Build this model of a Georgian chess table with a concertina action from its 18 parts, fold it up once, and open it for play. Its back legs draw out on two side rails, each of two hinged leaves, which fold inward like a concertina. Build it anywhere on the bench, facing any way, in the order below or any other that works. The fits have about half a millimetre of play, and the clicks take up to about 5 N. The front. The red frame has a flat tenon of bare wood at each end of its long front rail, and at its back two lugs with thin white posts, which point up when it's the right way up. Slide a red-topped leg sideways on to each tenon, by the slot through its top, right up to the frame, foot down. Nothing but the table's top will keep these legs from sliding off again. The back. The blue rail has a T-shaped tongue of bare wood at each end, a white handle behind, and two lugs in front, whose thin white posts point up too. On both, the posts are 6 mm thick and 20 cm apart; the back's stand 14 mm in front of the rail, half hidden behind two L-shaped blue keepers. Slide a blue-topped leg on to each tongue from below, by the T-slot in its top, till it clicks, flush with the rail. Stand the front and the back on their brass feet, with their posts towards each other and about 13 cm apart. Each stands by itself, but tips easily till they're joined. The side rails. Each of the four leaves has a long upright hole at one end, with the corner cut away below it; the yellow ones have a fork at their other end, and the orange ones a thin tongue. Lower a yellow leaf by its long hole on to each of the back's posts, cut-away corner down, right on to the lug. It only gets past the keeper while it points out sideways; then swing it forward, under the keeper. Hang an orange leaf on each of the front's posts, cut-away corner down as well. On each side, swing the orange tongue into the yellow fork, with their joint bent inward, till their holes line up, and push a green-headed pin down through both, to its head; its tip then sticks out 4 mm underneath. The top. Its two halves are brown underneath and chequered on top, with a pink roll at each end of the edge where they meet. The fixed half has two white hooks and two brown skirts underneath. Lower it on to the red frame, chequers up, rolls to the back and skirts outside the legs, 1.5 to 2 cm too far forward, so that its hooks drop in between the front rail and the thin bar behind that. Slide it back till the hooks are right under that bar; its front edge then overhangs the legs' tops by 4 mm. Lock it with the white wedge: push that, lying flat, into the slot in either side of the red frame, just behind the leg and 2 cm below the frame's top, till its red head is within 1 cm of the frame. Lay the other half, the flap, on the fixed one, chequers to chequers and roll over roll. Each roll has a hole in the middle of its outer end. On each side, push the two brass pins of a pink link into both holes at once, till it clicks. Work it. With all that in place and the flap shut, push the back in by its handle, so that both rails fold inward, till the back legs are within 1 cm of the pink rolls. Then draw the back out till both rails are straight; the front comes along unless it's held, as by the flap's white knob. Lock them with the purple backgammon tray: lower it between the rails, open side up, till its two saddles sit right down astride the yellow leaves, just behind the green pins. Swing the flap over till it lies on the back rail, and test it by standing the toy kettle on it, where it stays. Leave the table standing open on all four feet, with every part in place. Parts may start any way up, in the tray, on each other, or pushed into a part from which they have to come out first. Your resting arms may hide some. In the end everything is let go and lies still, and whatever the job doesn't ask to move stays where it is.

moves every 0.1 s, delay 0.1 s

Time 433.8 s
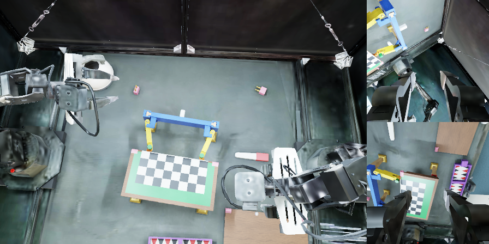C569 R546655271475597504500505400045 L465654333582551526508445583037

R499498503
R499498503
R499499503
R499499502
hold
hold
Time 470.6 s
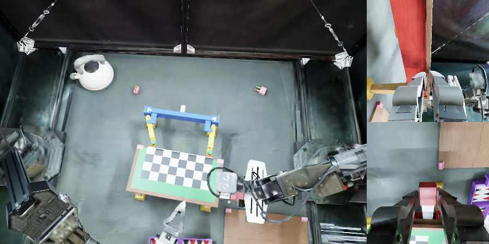C569 R543704274472596500487496401025 L506697270548504588500400504004

R490499501
R488497501
R488497501
R487496502
R486497502
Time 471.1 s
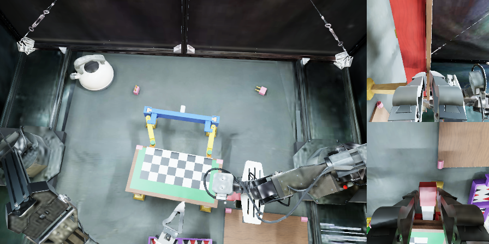C569 R541704274473596499487496401025 L505697270547504588500400504004

R485496503 L502500501
R483496503 L503500501
R481495503500501503490 L503499501
R482496504500501504490 L503499501
R483495504500501504490 L504501502
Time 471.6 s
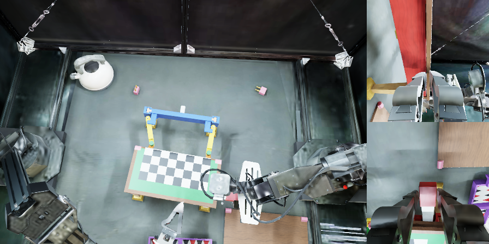C569 R540705274476597499487496401025 L504697269547504588501400504004

R484494504500501504490 L504500501
R484494503500501505490 L504500501
R484494504500501505490 L504500502
R484494504500501505490 L504500502
R484494503500501505490 L504500502
R484495504500501505490 L504500502
R484494504500501505490 L504500502
R484494503500501505490 L505499502
R484494503500501505490 L504500502
R484494504500501505490 L504500502
R484494504500501505490 L504500502
R484495504500501505490 L504500502
R484494504500501505490 L504500502
R484494503500501505490 L504500502
R486494503500501505490 L504500502
R489494502500502505490 L504500502
R492495502500502504490 L504500502
R494495501500502504490 L504500502
R496496501500502504490 L504500502
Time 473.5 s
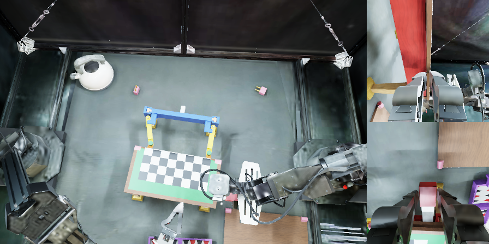C569 R540705274476597500487497401025 L504697269547504588501400504004

R498496500500503503490 L504500502
R500496500500502503490 L502500501
R501496500500502503490 L502500502
R500497501
R498497501
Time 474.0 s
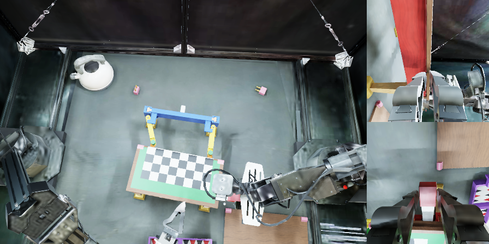C569 R542705273474597501484496401025 L506697270548504588500400504002

R498497500500500501514 L498500499
R498498500 L497501500
R498498500 L497501499
R498498500500500501491 L498502499
R498498500500500501490 L498501499
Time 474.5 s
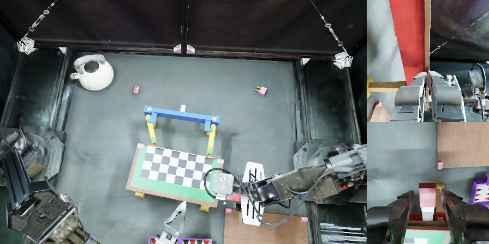C569 R542705274474597501484497401036 L506697270548504588500400504000

R498498499500500501493
R498498499 L499501499
R499498499
R499499498
R499499499
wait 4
L496499491
L493496484
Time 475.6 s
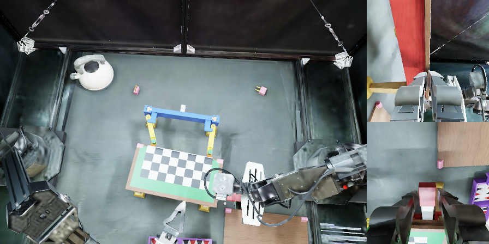C569 R541704274473596501484497401027 L506697270547504588500400505000

L493482485
L496469490499501501500
L498464496
L497466511492499504500
L496471522486498507500
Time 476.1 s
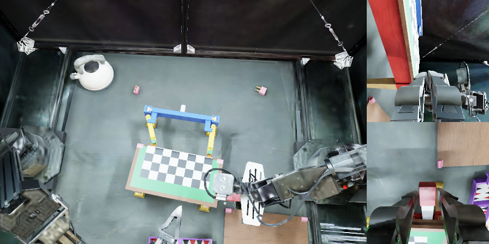C569 R541704274473596501484497401027 L503688267547506588502400506000

L497480522488498507500
L495489526487498507500
L490496528485498509500
L485497529481499509500
L483498529479499509500
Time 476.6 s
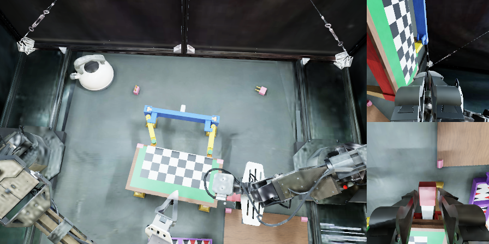C569 R541704274473596501484497401027 L500680276543530585512405528000

L481500526478499508500
L479501523478500507500
L478502519479500506500
L477503516478500505500
L475506512478501504500
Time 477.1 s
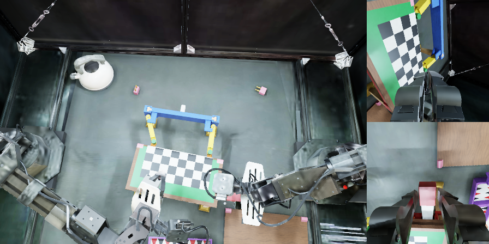C569 R541704274473596501484497401027 L491678287537560571520421558000

L474508510478501504500
L474514506478501505500
L474519503478500506500
L474524499478500506500
L474526497478500506500
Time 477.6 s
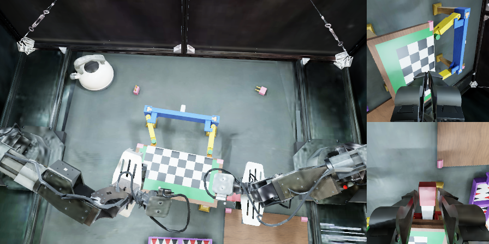C569 R541704274473596501484497401027 L479680291532583546523446581000

L474526494478500506500
L475525492478499505500
L477523489478498503500
L478521488477497502500
L481522486477497501500
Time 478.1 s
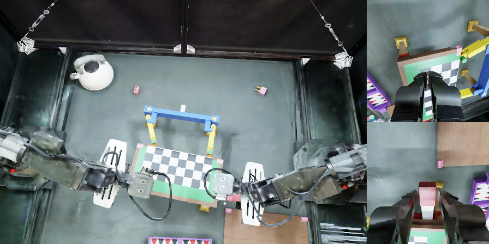C569 R541704274473596501484497401027 L467687289526595517523477595000

L483524487478496500500
L491528491486497500500
L498530494493498500500
L504525496
L507520497
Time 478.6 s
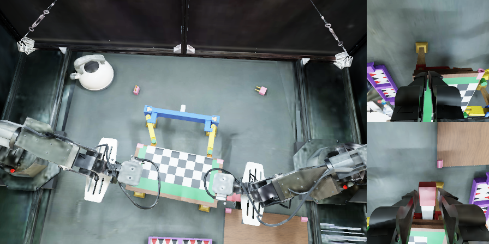C569 R541704274473596501484497401027 L462694285528596496518499598000

L508518498500501503500
L509516498500501503500
L508513499
R500499499499501500500 L507509499
R500499499499502500500 L506507499
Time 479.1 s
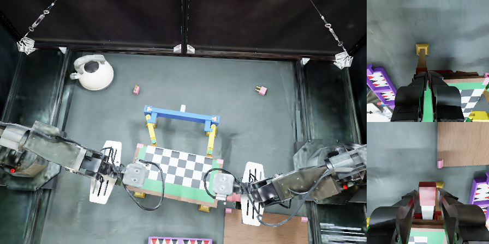C569 R541704274473596501484497401027 L463698285527596495518500598000

R500499500499503500500 L506507498
R500499500499502500494 L506506498
R500499500499501500494 L504504499
L502502500
L502501500
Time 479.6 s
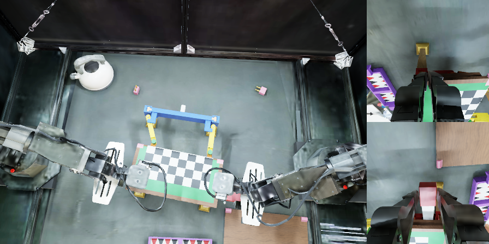C569 R541704273473596501482496402025 L465700284526596495519500598000

hold
R499499500500500501507
hold
R498498500
R497498501
R497499501
R496499501
R496500501
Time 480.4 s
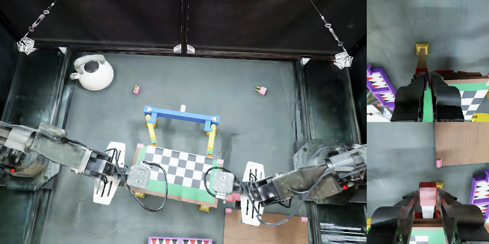C569 R541704273473596500481495402025 L465700284526597495519500598000

R496502500
R496503500
R496504500
R497503500
R497503501
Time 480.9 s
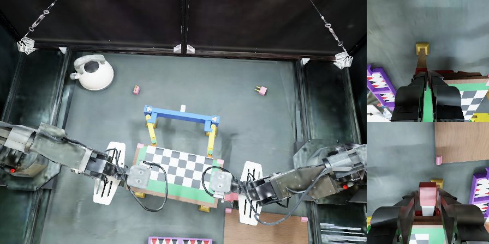C569 R539704274472596500481495402025 L465700284526597495519500598000

R496501501
R496500501
R495498501
R494498502
R495499502
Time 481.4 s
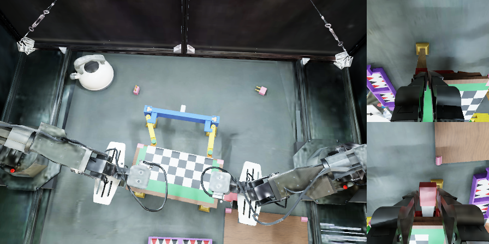C569 R539704274473596500481495402025 L465700284526597495519500598000

R497502501
R498502500
R499502499
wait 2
R500502500
hold
R498501499
R497502499501501499500
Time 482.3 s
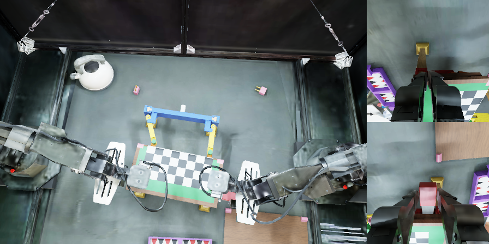C569 R538704274473596500481495402025 L465700284526597495519500598000

R495500500
R495499501
R494499501
R493499500
R492500501
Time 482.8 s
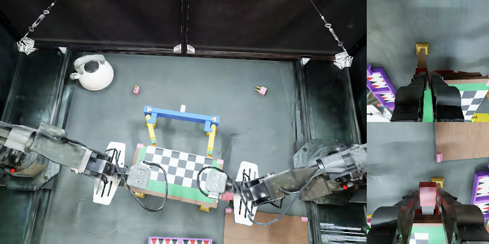C569 R537704274474597501480496402025 L465700284526597495519500598000

R491500502
R490499502
R489498503
R489497504
R487496504
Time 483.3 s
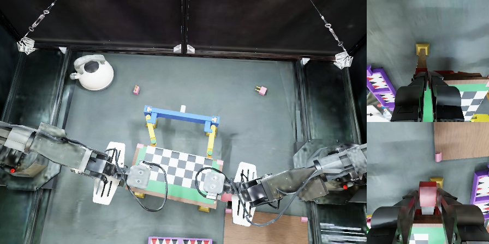C569 R536705273475597501480496402025 L465700284525597495519500598000

R487497504
R486497505500501503500
R486497506500501504500
R486497505500500504500
R485496505500500504500
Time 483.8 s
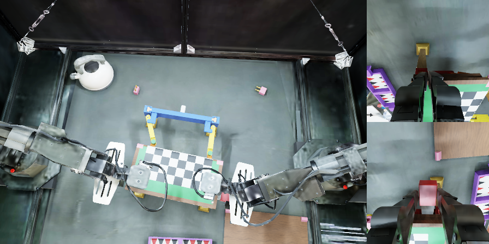C569 R535705273476597501480496402025 L464700284525597495519500598000

R484496506500501503500
R483495506500501504500
R485495505500501504500
R487494505500501504500
R487494505500501504500 L502500501
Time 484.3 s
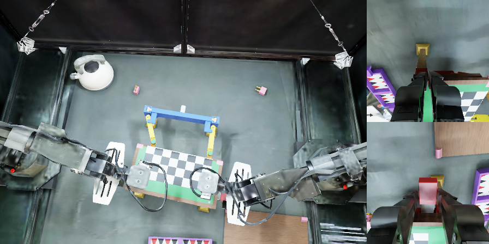C569 R534706274476597501480496402025 L464700284525597495519500598000

R488494505500500504500
R488494504500500504500
R488494505500501504500
R488493504500501504500
R489494505500501504500
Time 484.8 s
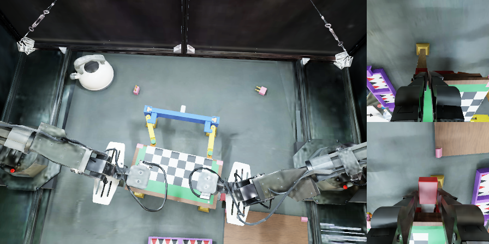C569 R533706274476597501481496402025 L464700284525597495519500598000

R489494505500501504500
R489494505500501504500
R489494505500501504500
R489494505500501504500
R489494504500501504500
R489494504500501504500
R489494504500501504500
R490494504500501504500
R491495504500501503500
R491495504500500503500
R491494504500501503500
R491494504500501503500
R492494504500501503500
R498498501
R499498499
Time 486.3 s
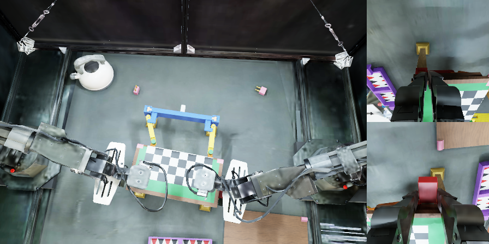C569 R531704275474597502480496402025 L465700284526596495519500598000

hold
hold
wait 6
R500500500500499500514 L496501500
R500500500499500501509 L493501500
R503491500500500500505 L493494500
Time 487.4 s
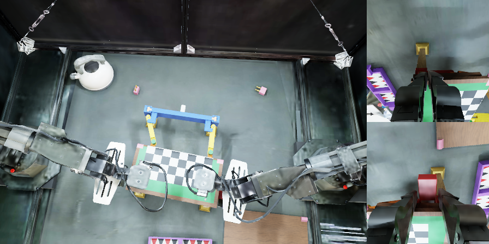C569 R530704275473596501480496402032 L465700284526596495519500598000

R507484500 L492488499
R512476494498504498500 L490482499
R517474488497508497500 L491477499
R518488479495512495507 L495482498
R516501475494512494507 L497490498
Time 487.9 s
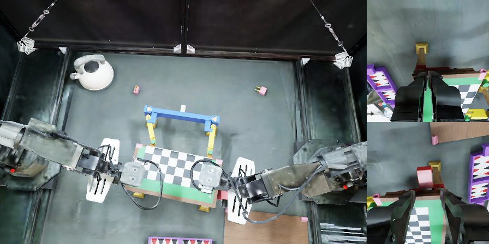C569 R532694273471596501473493404036 L462694285526597496519499598000

R513510476495511494505 L499495497
R510511486498507495500 L499496497
R510511488498505495500 L499497497
R510512489498505495500 L499497497
R510513489498506495500 L499498497
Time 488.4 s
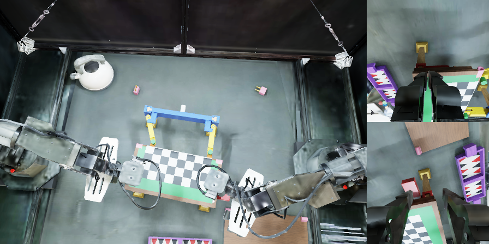C569 R534694266474596498459487410041 L462693285526597496519499598000

R510513489499505495500 L500499498
R509513490499504495500 L500499498
R509512491499504495500
R509512491499504495500
R509511492500503496500
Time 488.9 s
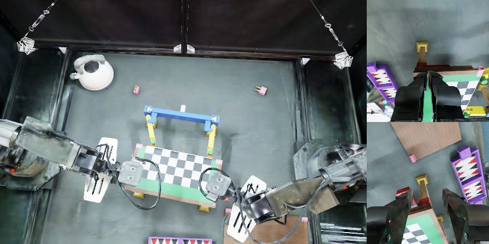C569 R536696262476597497451485414041 L462692285526597495519500598000

R508509495500501497500
R507508498501500497500
R506509499501500496500
R507508500501500496500
R507509499501499496500
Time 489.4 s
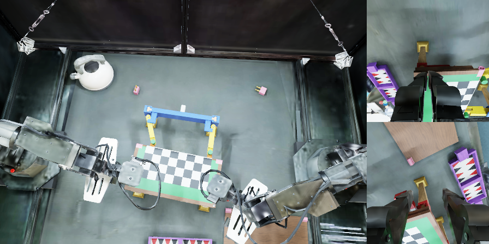C569 R536696261476597497449485415041 L462692285526597495519500598000

R505506499
R505505499
R504504501
R503504501
R503503501
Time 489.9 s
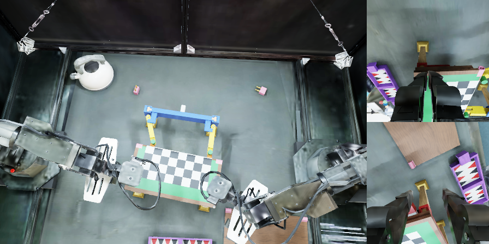C569 R537698261478598497449486415041 L462692285526596495519500598000

R501501501
hold
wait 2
R504505490498508499500
R509511480496515497500
R513515473495519495500
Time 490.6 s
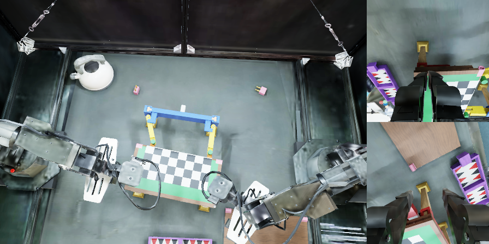C569 R538699259480598497444486418041 L462692285526596495519500598000

R514515471495520495500
R515516472496521495500
R516516472496521495500
R518516473497521495500
R519516474497521495500
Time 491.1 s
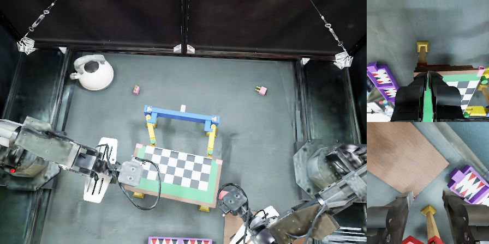C569 R544706247486599495420486442041 L462692285526596495519500598000

R520516474497521495500
R521516476498522494500
R522516477499522494500
R522516478499522495500
R523515479500521495500
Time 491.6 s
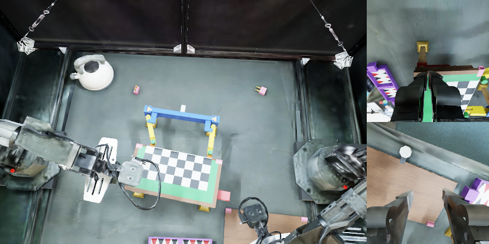C569 R553713236492600495404491474041 L462692285526596495519500598000

R524516480500521495500
R524518483501521495500
R522518485501518496500
R518516489501514497500
R511516494500509498500
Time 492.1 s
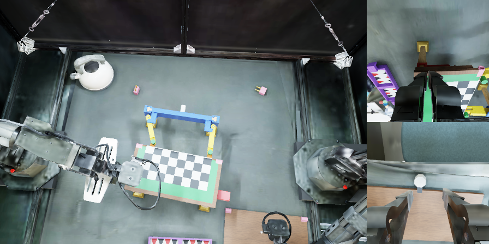C569 R562720227498600496400498504041 L462692285526596495519500598000

R506516497500505499500
R503514499500503500500
R503511500
R502509500
R501509501
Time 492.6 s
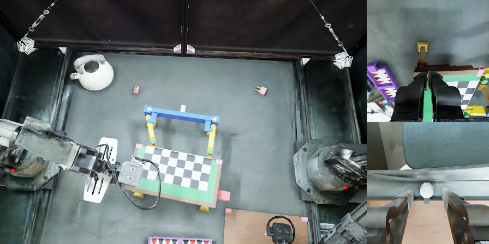C569 R564726226498600496401499510041 L462692285526596495519500598000

R501507501
R501507501
R501507501
R501507502
R501504501
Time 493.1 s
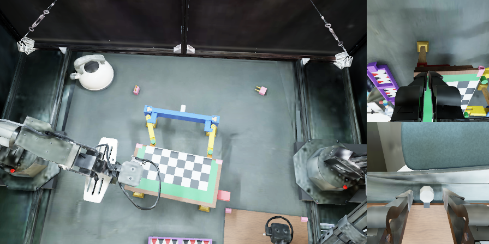C569 R564729226498600496401499510041 L462692285526596495519500598000

R501502501
R501501501501501499460
R501500501501501500460
R500500501501501500472
R500500500500501500481
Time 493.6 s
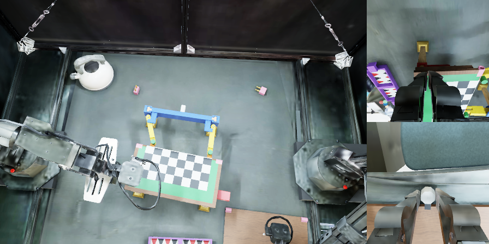C569 R564729226498600496401499511020 L462692285526596495519500598000

R501500501500501499481
R501500501500501499481
hold
hold
hold
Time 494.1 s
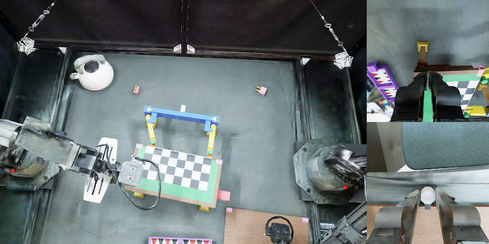C569 R565729226499600497401499511020 L462692285526596495519500598000

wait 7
R499490499 L495492502500499499500
R500481500 L490483505
R497462496 L483473508499498497500
R493448491 L479467510499498496500
R492445491 L481472510499498497500
R493449492 L484481509
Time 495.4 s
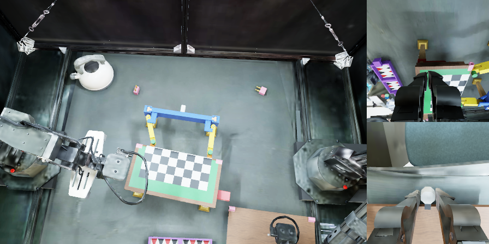C569 R565718226501600498401501512020 L456683287530595494518500598000

R494452493 L487486508500498499500
R495465494 L492491505
R496464496 L496496503
R497460497 L499501503
R497453497 L500502502
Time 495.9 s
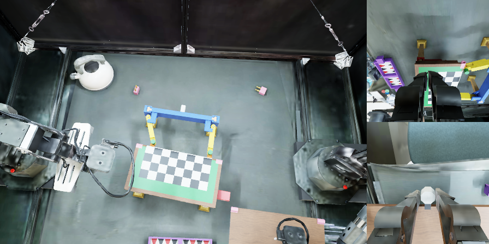C569 R564702225501600498401501512020 L452677289532594494517500599000

R497465497 L501502502
R496464499 L500502503
R495460501 L500502502
R493453503 L500502502
R494465502
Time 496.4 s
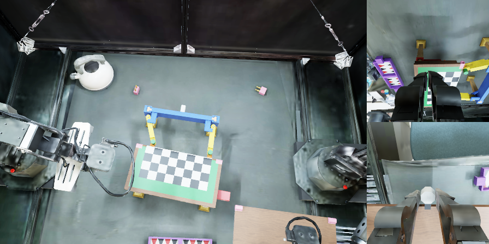C569 R564687225501600498401501512020 L452677289532595494516500599000

R480478502
R466487503
R456489504499502502490
R468492503
R468495504
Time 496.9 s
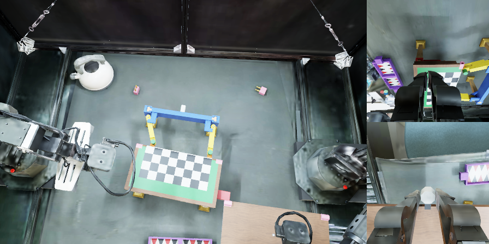C569 R554680227500600497401501513020 L452677289532595495516500599000

R464497505
R456499509499501501490
R466498507
R468498509
R465498510499501502490
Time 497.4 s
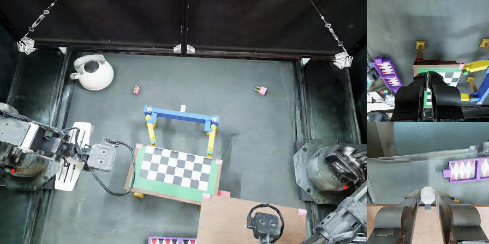C569 R541681231501600497401501514020 L452677289532595495516500599000

R459500513
R467498511499502502490
R468498513
R467499515
R461500520499501502490
